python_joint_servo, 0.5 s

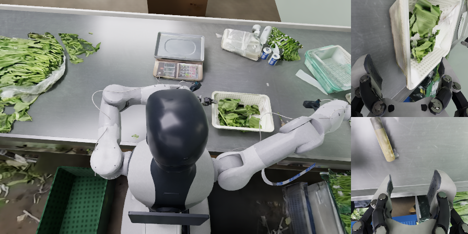R joints -117 47 43 -59 50 -46 43, 301 -736 128, 17 -11 -98, -3 -99 10, 63. L joints -1 -81 10 -88 -80 28 -3, 419 -202 115, 22 -73 -65, -1 -67 74, 102. Camera -193 -9 1117, 46 0 -89, 5 -100 2
right.servo_j([-2.048, 0.822, 0.747, -1.026, 0.868, -0.810, 0.751])
right.gripper.move(0.063)
left.servo_j([-0.009, -1.413, 0.168, -1.536, -1.398, 0.485, -0.049])
left.gripper.move(0.102)

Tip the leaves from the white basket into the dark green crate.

left.servo_j([-0.011, -1.634, 0.161, -1.566, -1.559, 0.765, 0.469])
left.gripper.move(0.064)
